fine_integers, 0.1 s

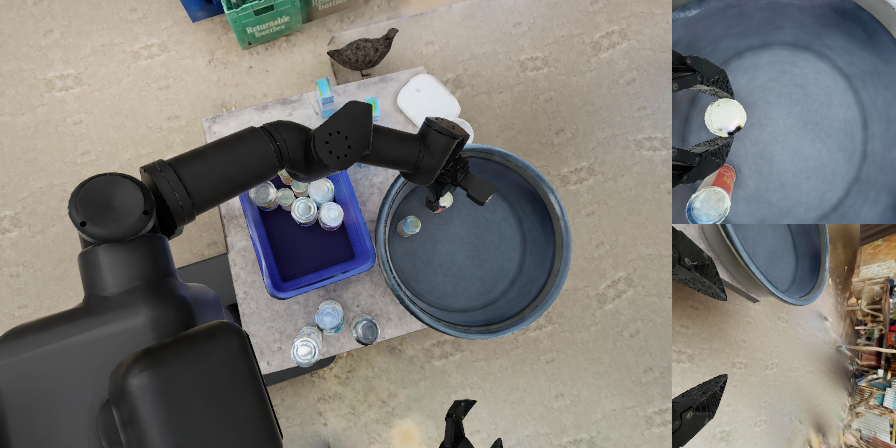R 482 -348 205, 78 19 -59, 25 -97 1, 95. L 590 172 84, 17 -30 -94, -87 -49 0, 49. Camera 239 81 1113, 4 11 -99, 95 -30 1
48203,-34765,20476,-26951,-3454,-13605,9457,59019,17239,8424,25330,-14760,4504,4930

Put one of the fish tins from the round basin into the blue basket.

48203,-34765,20476,-26951,-3454,-13605,9460,59166,17404,8526,25391,-14680,4529,494
